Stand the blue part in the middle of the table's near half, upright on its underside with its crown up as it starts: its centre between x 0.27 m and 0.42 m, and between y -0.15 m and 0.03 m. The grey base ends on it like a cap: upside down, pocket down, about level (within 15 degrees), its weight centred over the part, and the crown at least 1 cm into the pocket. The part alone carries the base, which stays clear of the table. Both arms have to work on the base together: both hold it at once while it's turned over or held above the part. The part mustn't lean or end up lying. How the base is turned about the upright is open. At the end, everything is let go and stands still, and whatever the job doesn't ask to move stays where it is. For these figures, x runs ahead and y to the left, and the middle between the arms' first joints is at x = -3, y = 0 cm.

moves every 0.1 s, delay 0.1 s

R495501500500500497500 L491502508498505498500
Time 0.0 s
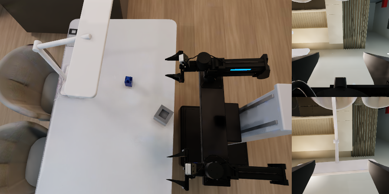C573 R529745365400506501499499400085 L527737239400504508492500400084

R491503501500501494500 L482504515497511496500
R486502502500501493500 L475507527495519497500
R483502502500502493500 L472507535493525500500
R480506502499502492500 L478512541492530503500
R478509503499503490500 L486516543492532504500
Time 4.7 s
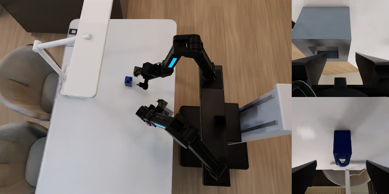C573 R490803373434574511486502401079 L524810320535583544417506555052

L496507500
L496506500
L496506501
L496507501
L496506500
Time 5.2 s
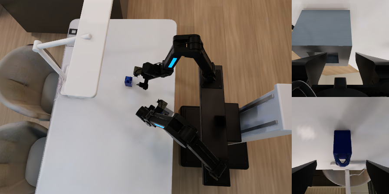C573 R490803373434574511486502401079 L524812320535583544416506555052

L496507500
L500500500500500500500
L500500500
hold
hold
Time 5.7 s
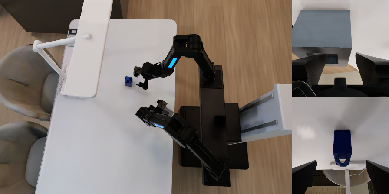C573 R490803373434574511486502401079 L524813321535582545416506554052

L496500500499500503485
L494500500498500505485
L493500500499500505460
L493500501499500504462
L496501499499500502475
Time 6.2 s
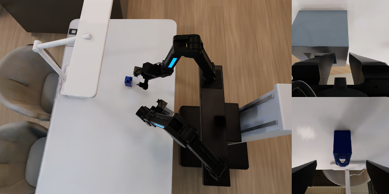C573 R490803373434574511486502401079 L523812321533583545416504555023

L498500499499500501481
L498496499499500501480
L497492498499500501480
R497504500499500498500 L494487493499502501490
R493507500499500496500 L491483491501504500490
R490511499498500493500 L484484484502507500490
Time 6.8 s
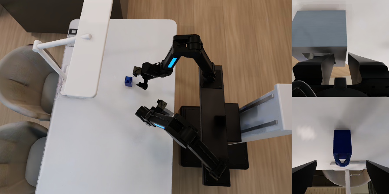C573 R489803373434575511486502401079 L522811319533585542417505556021

R489514499498500492500 L481488479502510500490
R488516500498499491500 L481497476502511499490
R487519500498499490500 L485505475501512498490
R486520500498499490495 L492509482501509498490
R486521499498499490495 L495510488501507498490
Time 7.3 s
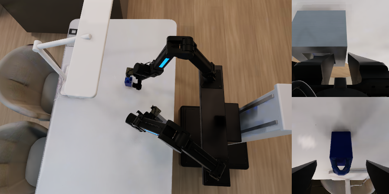C573 R481809374443582509486501401078 L512810309538584538426503567021

R488519500498499492494 L499507496501504499490
R490518500498500493500 L501505499
R493515501498500495494 L501502500
R495513500499500497500 L501502500
R497510500 L501502500500500499526
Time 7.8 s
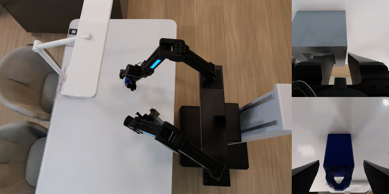C573 R474816374451587508486501401070 L511812307540584537429503570021

R497509500 L501501500500500499526
R499506500 L501501499500500500522
R500504500 L501501499500500500505
R501503500
R501503500
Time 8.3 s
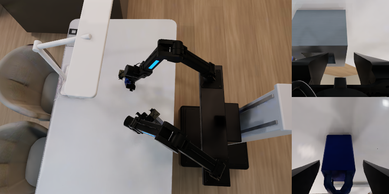C573 R473818374451587508486501401069 L511812307541583537429503570045

R502503500
R502503500
R501502500
hold
hold
hold
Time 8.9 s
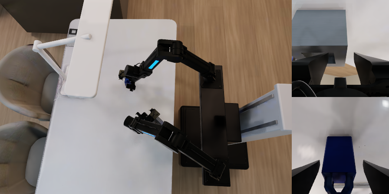C573 R473819374452587507486501401069 L511812307541583537429503570045

hold
R500500499500500500460 L500496499
R500500499500500500460 L499490499
R500500500500500500460 L500484497500499499500
R500500500500500500460 L501477498503497498500
R501496498500499500460 L502477492506492497506
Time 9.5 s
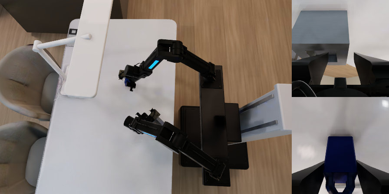C573 R473819374452587507486501401045 L511810306540585536429504570045

R501492496500498500460 L504478489510488496506
R504488485500493500490 L503483482514483495513
R504485475500489501490 L503487479517479495510
R507487459499483501490 L502490476518476494514
R510490450500479501490 L501490476519476495509
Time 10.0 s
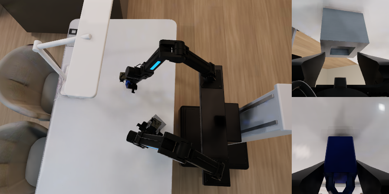C573 R475816368452588503495500400045 L514806294534576555415500553061

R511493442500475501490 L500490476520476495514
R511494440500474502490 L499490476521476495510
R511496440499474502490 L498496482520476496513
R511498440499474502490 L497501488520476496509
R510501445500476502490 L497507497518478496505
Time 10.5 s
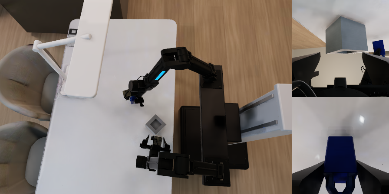C573 R482815340456588484533499406045 L517807279513557581401499516081

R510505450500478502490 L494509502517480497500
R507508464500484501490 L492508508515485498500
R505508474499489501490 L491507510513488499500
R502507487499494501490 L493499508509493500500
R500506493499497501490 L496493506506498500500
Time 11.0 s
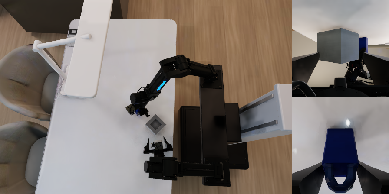C573 R486818322461588473556499417045 L517816279492542591401504489083

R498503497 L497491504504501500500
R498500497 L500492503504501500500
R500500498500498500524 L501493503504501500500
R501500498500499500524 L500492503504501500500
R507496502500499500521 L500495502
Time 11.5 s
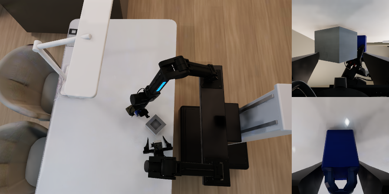C573 R485819321460587472557500418055 L516815279490539592401504488083

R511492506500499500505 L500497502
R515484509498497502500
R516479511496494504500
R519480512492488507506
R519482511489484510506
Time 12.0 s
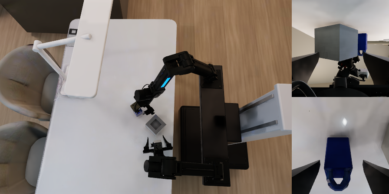C573 R493815326461586468561498421069 L516814280491537592401504488083

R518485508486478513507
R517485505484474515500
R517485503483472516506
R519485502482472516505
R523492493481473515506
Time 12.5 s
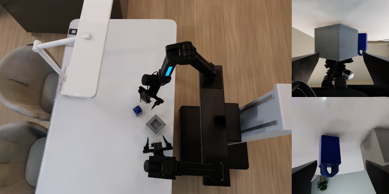C573 R503809331464569437584495446079 L516814280491537592401504488083

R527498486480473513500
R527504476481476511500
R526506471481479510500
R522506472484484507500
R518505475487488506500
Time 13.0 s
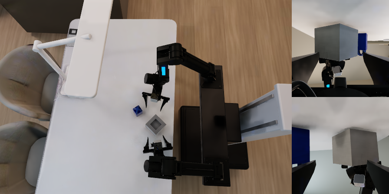C573 R514812323482542411598498479083 L516814280491537592401504488083

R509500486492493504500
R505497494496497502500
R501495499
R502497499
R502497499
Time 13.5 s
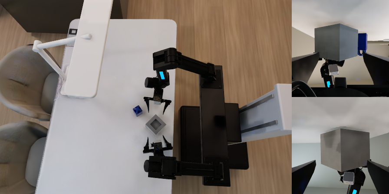C573 R517814319487535407599501487083 L516814280491537592401504488083

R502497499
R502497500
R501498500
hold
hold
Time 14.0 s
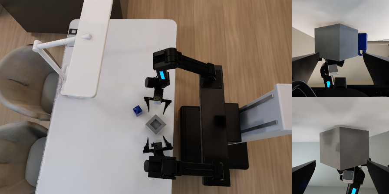C573 R517813319488533407599501487083 L516814280491537592401504488083

hold
R500503496495497501500 L500503504503503501500
R499507492490495502500 L500507508507505502500
R501512486483492503500 L503512513512508503500
R502515482479491505500 L503514517515510505500
R502512483481491505500 L502511516514509504500
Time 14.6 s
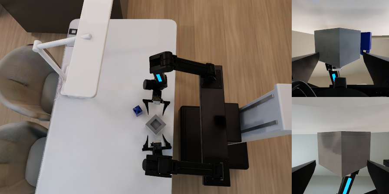C573 R516817315493518402600503494083 L516818283497527596400502496083

R501508487484493504500 L502508513512507504500
R500502491492496502483 L500503509506504502483
R501500492498498500483 L500500507501501500483
R499500494501500499477 L499500505498500500477
R499501495502501500486 L499501503498499500486
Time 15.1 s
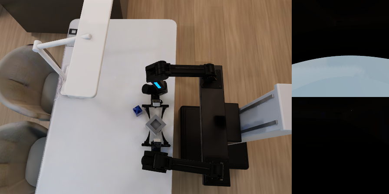C573 R517820310501501400600506502065 L517821289504515599400498505066

R499502496502501500492 L500501503498499500492
R499503495502501500495 L500501504498500500495
R499500495502501499495 L500499503498500499495
R499497495502500499495 L500496503499500499495
R500490495501500494505 L501489504500499494505
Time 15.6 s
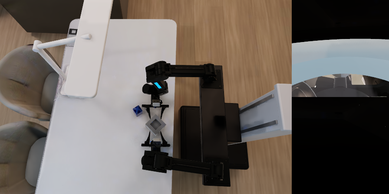C573 R516819310500502400600505500058 L516820288503517599400500503059

R500484495501500490500 L500482504501499490500
R500475494500501482500 L500473504502498483500
R500469494499501476500 L500467504503498477500
R500464494498501468500 L499461505504498469500
R499461494497500462500 L499458505505498463500
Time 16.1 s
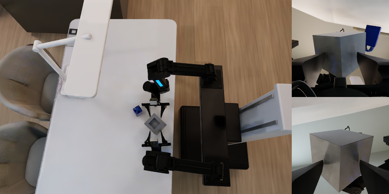C573 R516809310498501400598479498057 L516810288502514599403526498058

R499461495496500458500 L498459507504498459500
R498461497496500456500 L497460509504498457500
R496466499497501455500 L494465511503499456500
R494470500497500455500 L492470513502500457500
R493479502497500455500 L490479515500500456500
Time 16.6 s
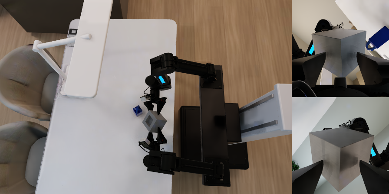C573 R513793312493498400564423497057 L514794290503506600440580497057

R492485503497500455500 L490485517499501456500
R491492505497500455500 L488493519498501456500
R489495507497501455500 L487498521498502456500
R487497508496501456500 L485500523497502455500
R486498508495501456500 L484500524497502455500
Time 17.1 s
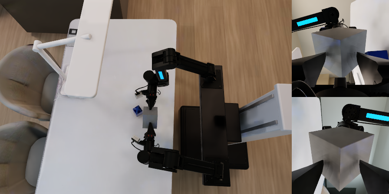C573 R507790317486499401498400501056 L508789295507503600506600496057

R486498508495500456500 L484502524496502455500
R486498508494500456500 L485502525496502455500
R485498508494501456500 L485502525494502454500
R484497508494502457500 L485502525493502454500
R485499508494502456500 L487504525492502454500
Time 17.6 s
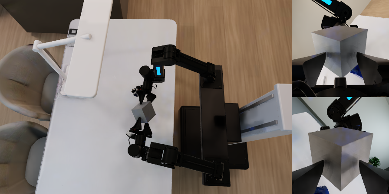C573 R500790325481502402434425511055 L498788303510503599568573491057

R485499507494502457500 L488504524492501456500
R486502505495501461500 L490507522492501460500
R487504503495501465500 L491509521492501465500
R489508501496501473500 L494513520493501472500
R491511500497501479500 L497515519495501478500
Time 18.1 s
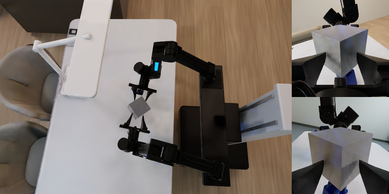C573 R494791331479504402405477519055 L491789308514506599597519485056

R493512499499501487500 L500516517496501486500
R495511498500500492500 L501514516497502492500
R495507496 L502511514498502496500
R498506494 L505510513
R499504493 L506507512
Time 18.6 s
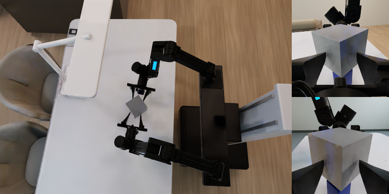C573 R492795333478506403403495522055 L488793311515507599599501485056

R499502493 L506505512
R499501493 L506504512
R499501493 L506504512
R499501493 L506504512
R499500493 L506504512
R499501493 L506504512
R499501493 L507504512
R500503494500500501500 L507506512499503501500
R502506494500502501500 L507508513499504501500
R502505494 L507508513500504500500
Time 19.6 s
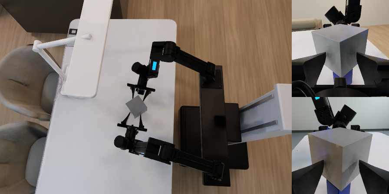C573 R492796333477506403403495523055 L488794311516507599599501484056

R500505493 L507508512
R498506493 L506508511
R499507493 L506509511
R499507493 L506509511
R499508493 L506510511
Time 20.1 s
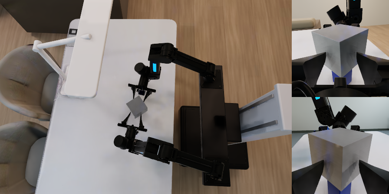C573 R493799333476505403403495524055 L488797311517506598598501483056

R499507493 L506509511
R499507493 L506509511
R499507493 L506509511
R499507493 L506509511
R499507493 L506509511
